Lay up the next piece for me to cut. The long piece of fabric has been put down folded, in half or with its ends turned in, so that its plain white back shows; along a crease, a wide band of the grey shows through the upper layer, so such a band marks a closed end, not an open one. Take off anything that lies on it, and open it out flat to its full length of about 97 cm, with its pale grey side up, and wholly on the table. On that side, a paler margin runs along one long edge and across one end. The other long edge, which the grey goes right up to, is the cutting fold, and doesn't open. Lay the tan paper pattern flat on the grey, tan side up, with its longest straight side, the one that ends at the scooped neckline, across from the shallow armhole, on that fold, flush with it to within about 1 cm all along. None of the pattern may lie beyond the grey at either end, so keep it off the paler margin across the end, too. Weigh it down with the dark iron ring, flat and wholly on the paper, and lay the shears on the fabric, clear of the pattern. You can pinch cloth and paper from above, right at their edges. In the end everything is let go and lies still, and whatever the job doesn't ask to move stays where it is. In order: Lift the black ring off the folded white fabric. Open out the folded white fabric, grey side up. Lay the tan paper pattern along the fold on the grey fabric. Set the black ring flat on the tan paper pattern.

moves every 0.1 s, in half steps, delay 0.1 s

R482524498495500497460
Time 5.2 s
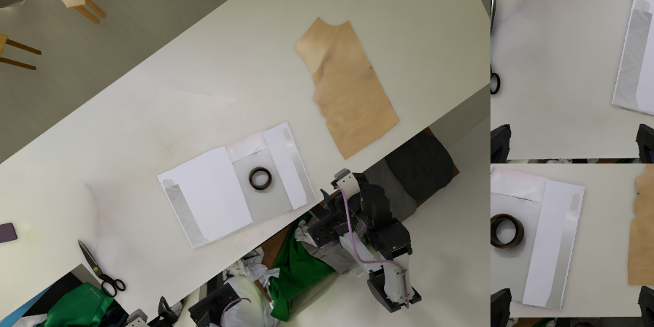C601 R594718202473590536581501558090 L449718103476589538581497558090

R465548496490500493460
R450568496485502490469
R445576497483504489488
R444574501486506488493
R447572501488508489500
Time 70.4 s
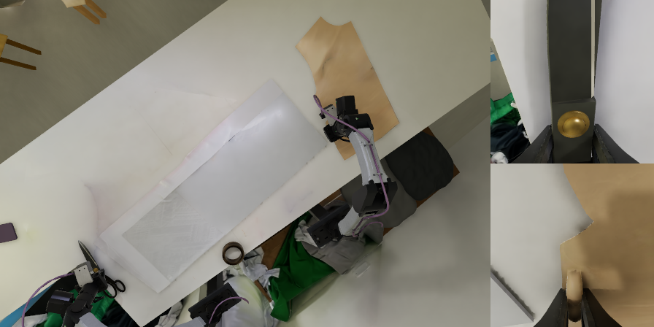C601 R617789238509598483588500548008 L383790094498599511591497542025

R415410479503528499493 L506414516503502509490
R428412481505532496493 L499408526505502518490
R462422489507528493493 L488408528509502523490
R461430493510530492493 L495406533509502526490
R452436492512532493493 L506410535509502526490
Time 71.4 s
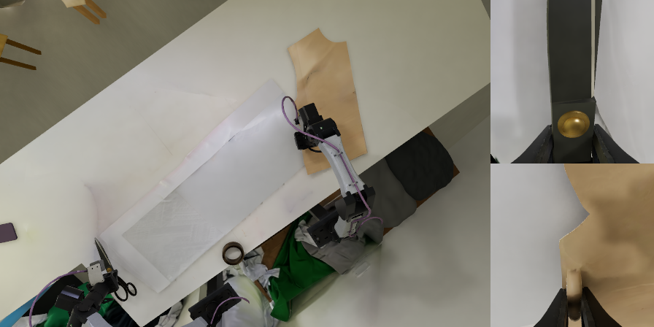C601 R586781228502597476598503521008 L398782098508600507592491537025

R446450498513530494493 L502438540511500527490
R445454497511530495493 L498436542513500528490
R445462497509532494493 L498438542514500529490
R434464494511534495493 L510442543513500528490
R447464496511528495493 L502442540514498526490
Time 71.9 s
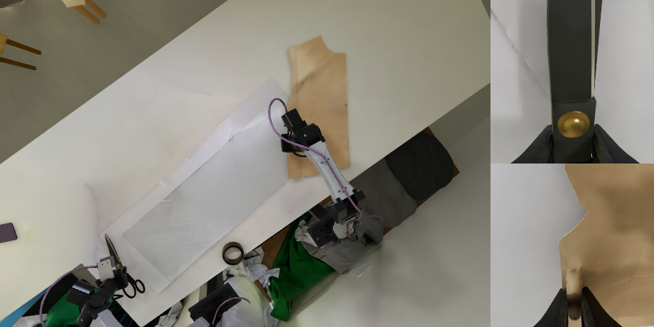C601 R571779224499597478600502504008 L407782102508600506593491534025

R444464494509530497493 L502442544514500526490
R441462499510534499493 L502444544516498527490
R432464498512536501493 L512446547514500526490
R445464499512530501493 L504444544514500526490
R441464499514530504493 L503444545517500526490
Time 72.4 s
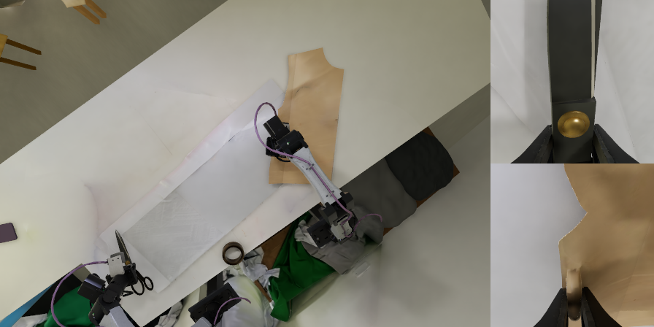C601 R556779219496597477599502488008 L417781106508600505594491532025

R435464504516532508493 L504446544517498526490
R422464506517536511493 L513450545515498524490
R433464511517530511493 L507450543516498523490
R428462510518530512493 L505452547516498523490
R425464512520532513493 L506454545518498524490
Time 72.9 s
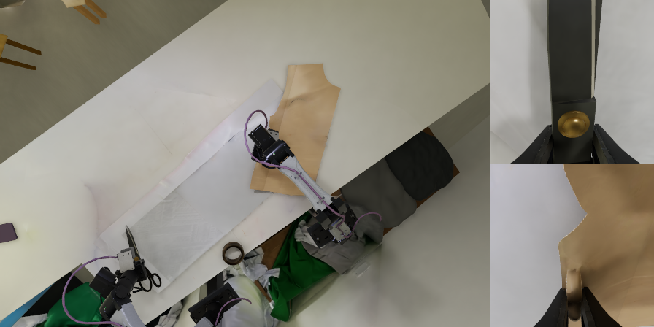C601 R543779214489597479596505473008 L425780110507600504595492529025

R416462511522536514493 L514456548518498524490
R428462514520530513493 L508454546516498523490
R425466515520532513493 L505456547519498522490
R421468517522534514493 L504460548519498522490
R411470518523536516493 L512462547517498521490
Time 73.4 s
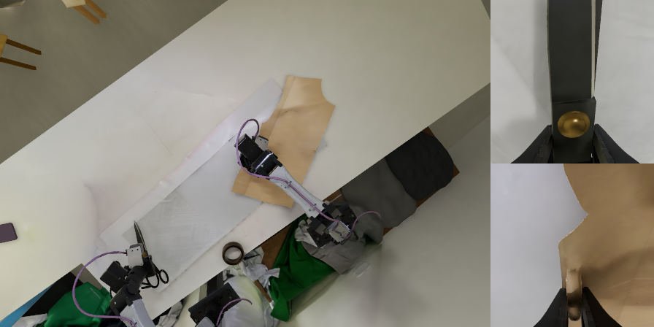C601 R529779209481597484590511458008 L433780113506600504596493527025

R425466519523530516493 L506460545517498521490
R423470521524532514493 L494468542520498521490
R423476525526534515493 L483478537520496521490
R414484524526538515493 L481488535520496521490
R427480526527532513493 L478484536520496521490
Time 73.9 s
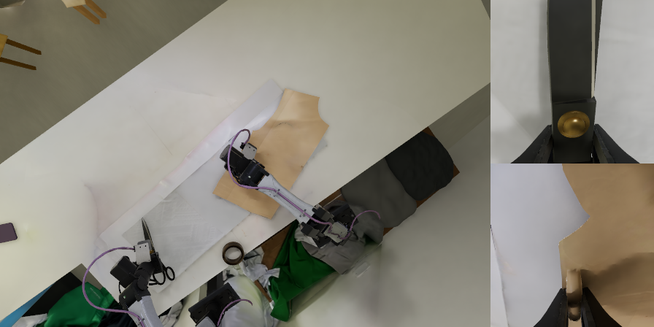C601 R515782205474596490582516445008 L438782115506600503596494525025

R423476525527532513493 L479486539520498521490
R420470530528534516493 L476490539520498521490
R416470533529536517493 L476494539518498519490
R434468530526530515493 L476490537518496519490
R444468530524526511493 L474496535518496517490
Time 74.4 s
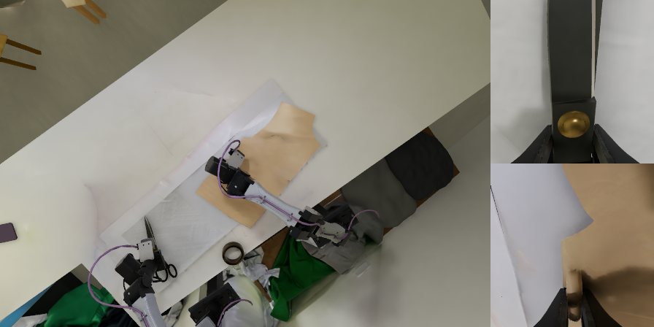C601 R501787201470595499572522435008 L440786116504600504597495525025

R450466532522524510493 L472502534518496517490
R455470535521524509493 L473506533516498516490
R467472531520520506493 L473504533516498516490
R476476529517518504493 L473496533514498514490
R481480528517516504493 L476494529514498514490
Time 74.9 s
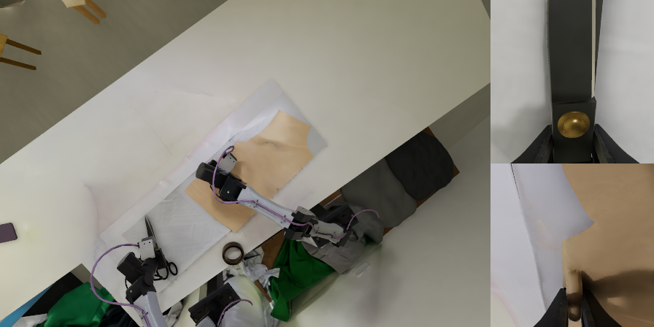C601 R493788200467594506565527429008 L440789116503600505597495525025

R484484528516514501493 L476494529514498514490
R486488524514512500493 L476494529514498514490
R484492523514512500493 L476494529514498514490
R490496522514510497493 L476494529514498514490
R496494521514510497493 L476494529513498513490
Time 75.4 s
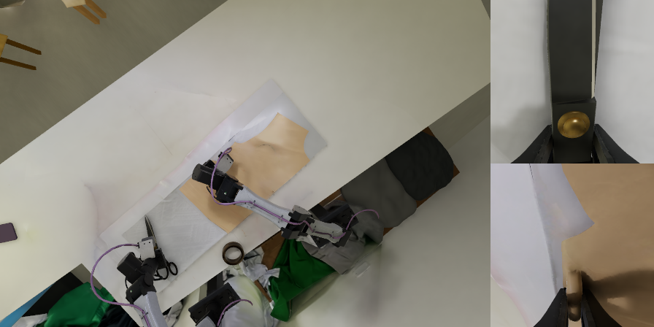C601 R489788201465593508561530427008 L440789116503600506597496526025

R501494520512508496493 L477494528513498513490
R507496519512508496493 L478494526511498512490
R507494519512506496493 L482492519509498508490
R507494519512506496493 L486492514507500507490
R507494519512506496493 L488492511506500506490
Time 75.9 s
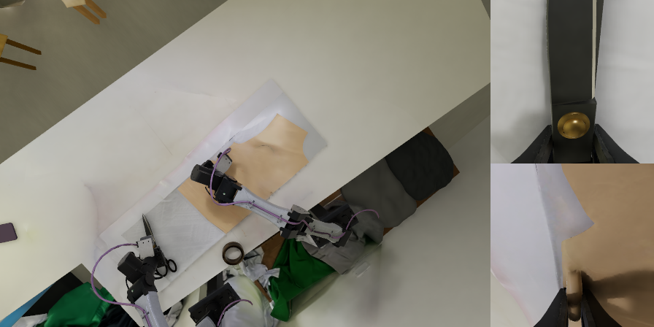C601 R488788201465593509560530426008 L438789119499600509596498526025

R507494519512506496493 L489492509505500503490
R508496517509504497493 L492492509
R508496517508504496493 L497494505
R508496517507504497493 L498494503
R509496516506504499493 L499494502
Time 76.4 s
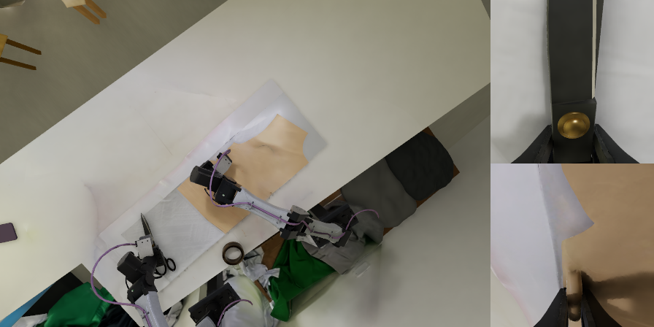C601 R488788201466593512560532426008 L437789120497599511596500527025

R507496514 L499494502
R505496511 L499494502
R504496508 L499494502
R506496506 L499494502
R505496503 L501494503
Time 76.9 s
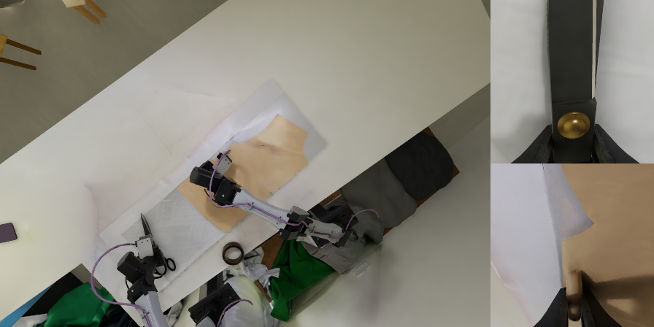C601 R488788202466593515559533427008 L437789120497599511596500527025

R505496503 L501494503
R503496502 L502496501
R503496502
R503496502 L504500498
R502496501 L504500498
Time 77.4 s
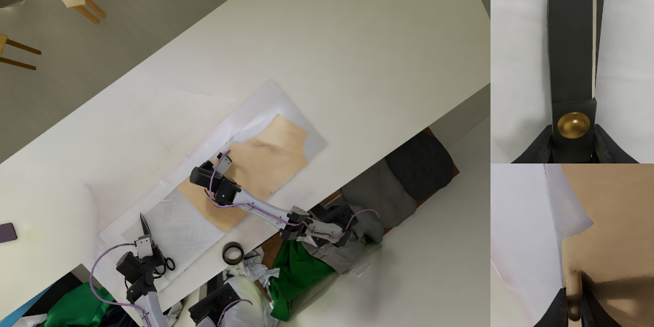C601 R488788202466593515559534427008 L437788120497599512596500527025

R502496501 L504500498
R502496501
R502496501
R502496501
R501496498
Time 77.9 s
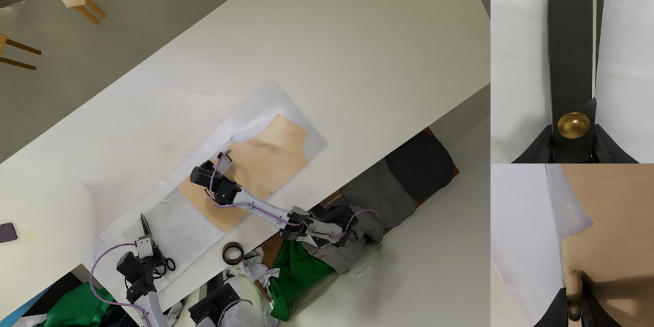C601 R488788203466593515559534427008 L437788120498599511596499527025

R499496497
R499496497
R498496496
R498496496
R496496495
R494496494
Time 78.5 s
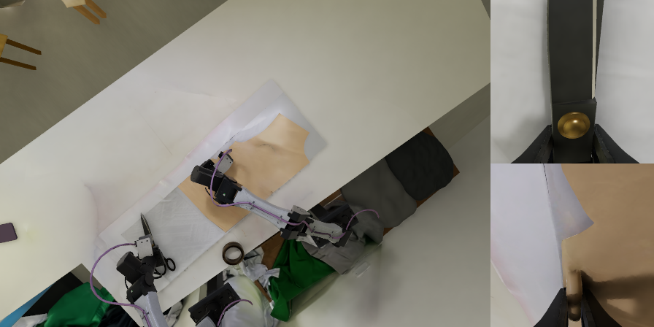C601 R489788203467593515559533426008 L437788120498599511596499527025

R493496496
R492496494
R489496491499496502493
R486496486499494502493
R483498489501494503493
R480502494501494506493
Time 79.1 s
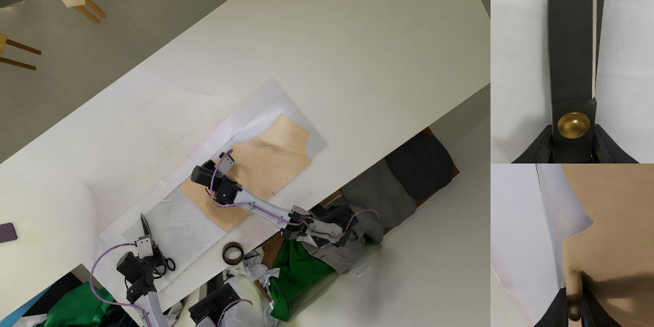C601 R490787203469594514559531426008 L437788120498599511596499527025

R481506497501494506493
R479504496501494506493
R478504497503494507493
R478502497503496507493
R479500496503496507493
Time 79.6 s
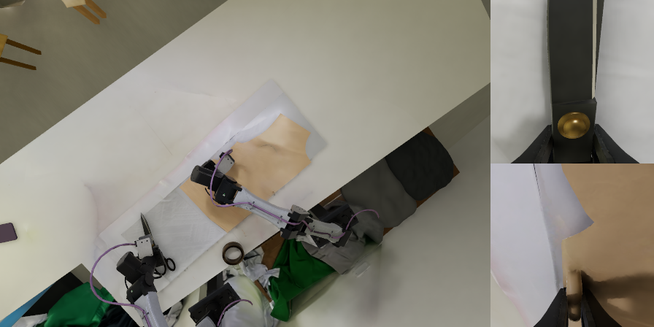C601 R491787203470594514560530426008 L437788120498599511596499527025

R481500497503496507493
R485500497501496506493
R491500496
R495500497
hold
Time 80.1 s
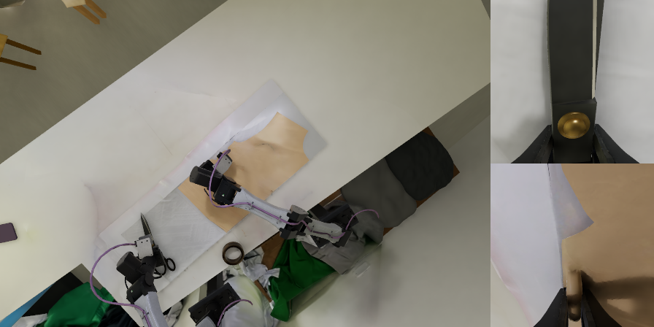C601 R488787202467593515561533428008 L437788120498599511596499527025

hold
hold
hold
hold
hold
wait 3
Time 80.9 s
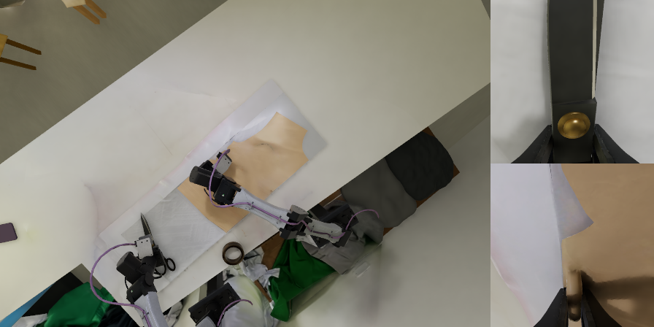C601 R488788202466593514561533428008 L437788120498599511596499527025

hold
hold
R502498501500502500523 L500500500499500502522
R502498501500502500523 L500500500499500502522
R503500499498500499517 L498500499500500500519
R512504493496500495500 L499508497
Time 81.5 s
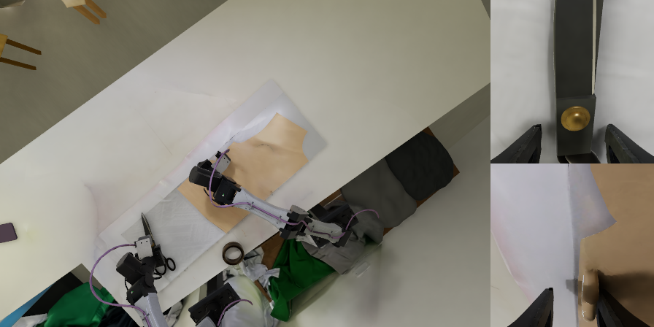C601 R486787203464592516560536428029 L437787121497599513596500527045

R512504493496500495500 L503514495
R512504493496500495500 L503514495
R511504495496500495500 L503514495
R526466498498498492500 L511468495
R540430501498494489500 L519422493
R559422508499490487500 L544416491496500499500
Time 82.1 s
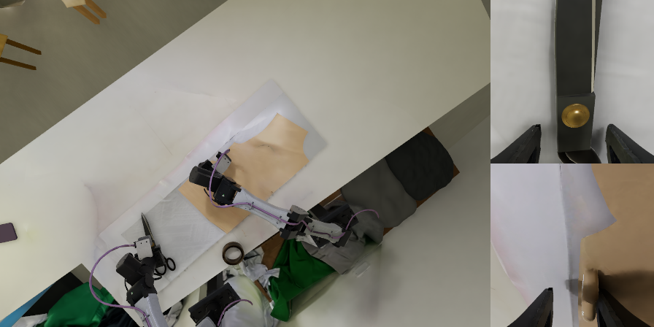C601 R488787202467593514561532428029 L437786120498599512596499527046

R564412523504486491500 L566420491497502501500
R563406535507484497500 L589442485
R541418539509488504500 L570474475491498496500
R539428538511486505500 L569492469488494497500
R540438534511482502500 L571496473488494499500
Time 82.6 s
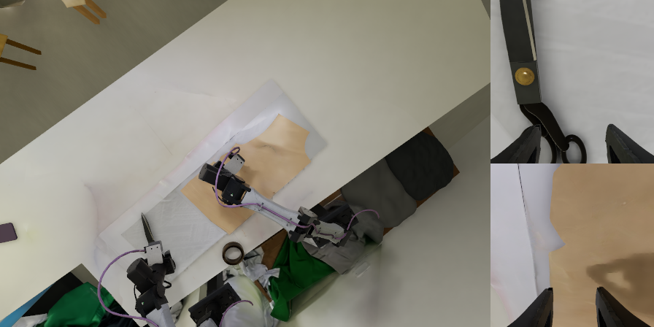C601 R503779202479598507570520431030 L449774120499599512597499523046

R552436534510480499500 L585494473490494501500
R531436533511484505500 L565488481494496501500
R536432536511484505500 L560486478495492504500
R544432539509482504500 L566490477493492503500
R555434539509480501500 L580492474492494502500
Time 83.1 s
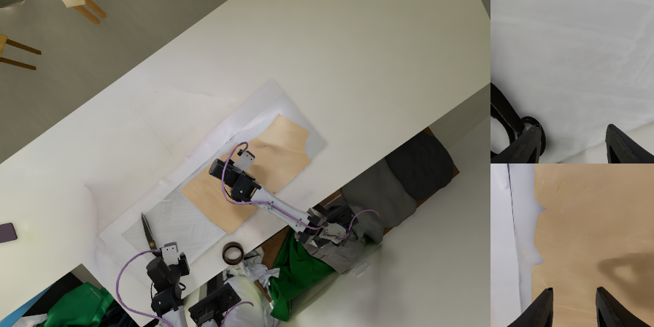C601 R514774203485599504577514438030 L464774117500600508597498523046

R542440535509484504500 L563492482494494501500
R543438533509484504500 L560492478493492503500
R545440533509482501500 L565494474492490502500
R557438533508480498500 L579492471492492502500
R542444531509484501500 L560492475493492503500
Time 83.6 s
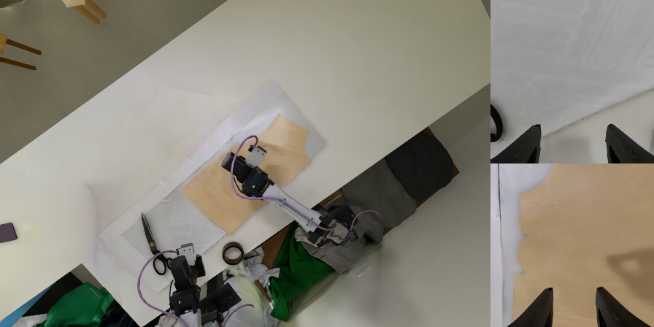C601 R526769206491600501583508445030 L479773115500600505598499521046

R550442533509484501500 L558494474493490503500
R554442534507482500500 L564494473493490503500
R562442534508480498500 L575494471492492502500
R550446533510482499500 L558494474493492503500
R542450531510484499500 L544494477493490503500
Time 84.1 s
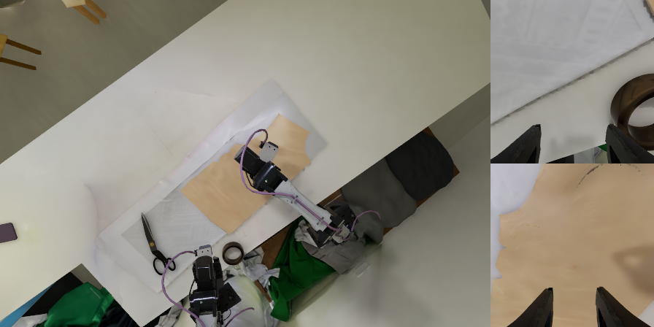C601 R538763209497600497588501453030 L495772113501600503598498520046

R536454529512486501500 L537496477493490503500
R532456531511486502500 L537496477493492503500
R528454531512488503500 L531496479495492504500
R524454533514490504500 L522494481495492504500
R519456532516492506500 L518494483496492502500
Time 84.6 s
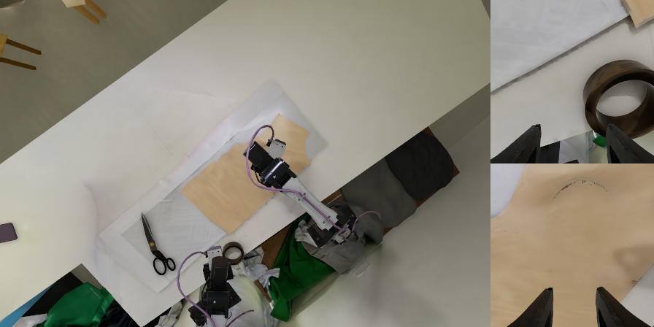C601 R545761210502600493592495460030 L504772111502600501598498521046

R512456532517494507500 L514494486498494503500
R511456531517494507500 L513494487498494503500
R512460532516496506500 L513494487
R512460532516496506500 L513494487
R507460533516496508500 L508494488
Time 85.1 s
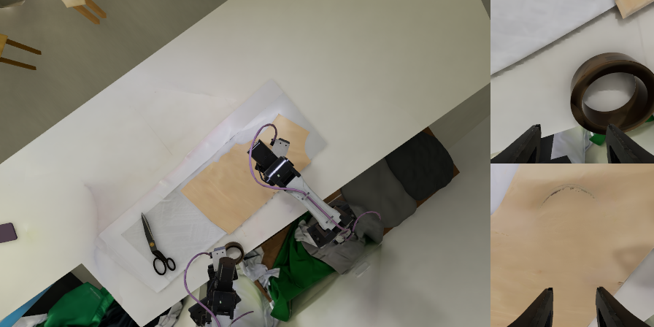C601 R549759210504600492593493463030 L508772110502600500597499523046

R502462533518498509500 L502494489
R496462531519498511500 L498494492
R493462532519498511500 L496494492
R494464530518500509500 L494494494
R494466530518500509500 L495494497
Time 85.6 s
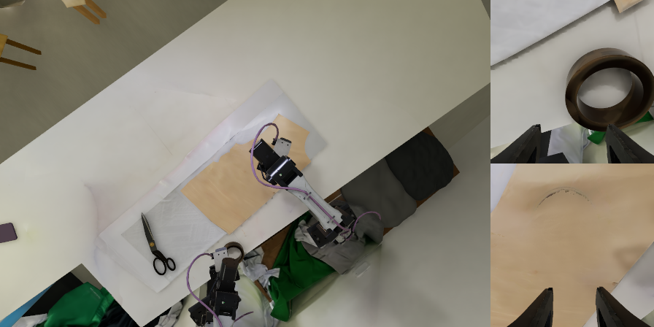C601 R550758211505600492593493465030 L509771109501600499597499524046

R493470529515500510500 L496496499
R493476524513500509500
R493488517508500506500
R494500508
R496504502
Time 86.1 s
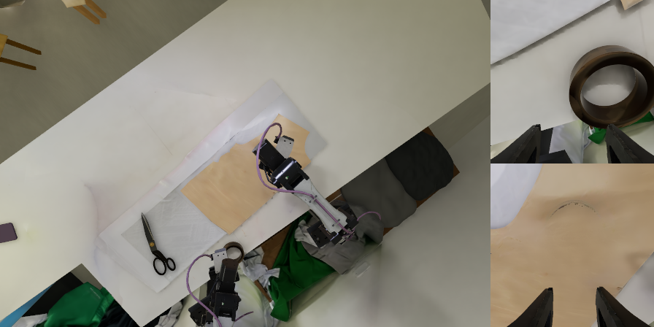C601 R550753214501600499593499464030 L508771108500600499597500525046

R497506501
R498506499
R498506499
R499506497
R499506497
R499506497
R501506498
R501506498
R501506498
R499506497 L502526501500502500492
R501506498 L503548499500502500492
R501504498 L501556498497502501495
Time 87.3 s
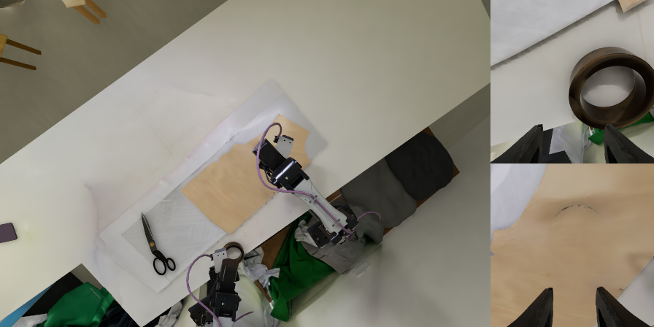C601 R550753215500600500593500464030 L508771109500600500597500524041

R501504498 L499562494
R501506498 L499556497
R501504498 L499550497
R501504498 L499538494
R501504498 L499536494
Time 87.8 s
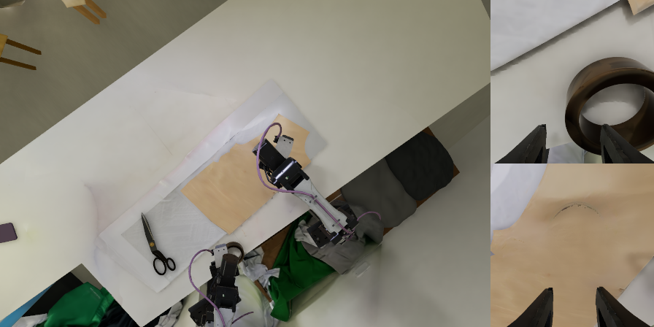C601 R550753215500600500593500464030 L509779110500600500597500524038

R501504498 L498534492
R501504498 L498538489
R499504497 L497538486
R501504498 L496536488
R501504498 L498536489
